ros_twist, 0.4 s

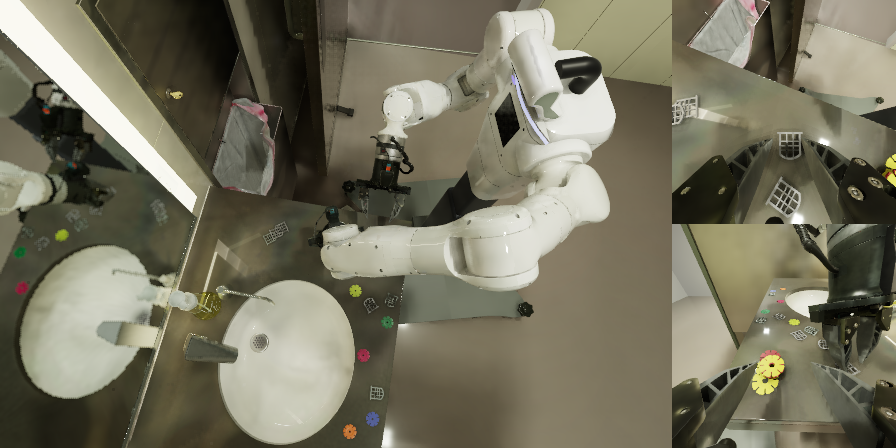R 330 103 71, 23 85 -48, 97 -25 1, 58. L 453 122 21, 3 -42 -91, -99 -13 2, 39. Camera 479 437 1071, -3 -31 -95, -100 10 0

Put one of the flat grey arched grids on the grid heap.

right_twist: {linear: {x: 0.025, y: -0.123, z: 0.076}, angular: {x: 0.24, y: -0.08, z: -0.11}}
right_gripper: {position: 0.058}
left_twist: {linear: {x: 0.000, y: 0.000, z: 0.000}, angular: {x: 0.00, y: 0.00, z: 0.00}}
left_gripper: {position: 0.039}
